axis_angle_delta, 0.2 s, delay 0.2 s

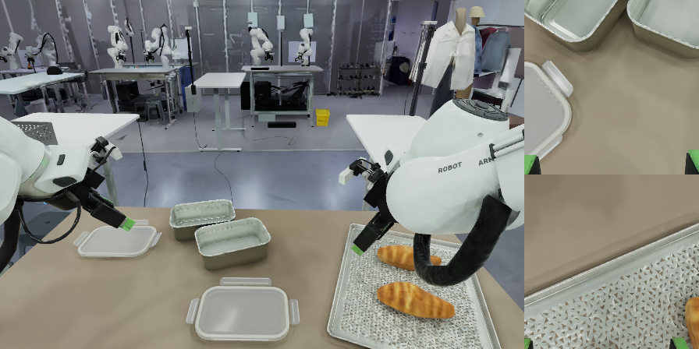R 452 -254 142, 37 20 -90, 70 -70 13, 83. L 473 274 187, 53 -34 -78, -64 -76 -10, 83. Camera -86 -38 544, 91 1 -42, 1 -100 -1

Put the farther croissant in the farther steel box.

right position: -1.8 -3.7 0.1; rotation: -0.44 0.71 0.56 12.0; gripper: 8.3
left position: -0.6 3.5 4.5; rotation: -0.66 -0.36 -0.66 12.8
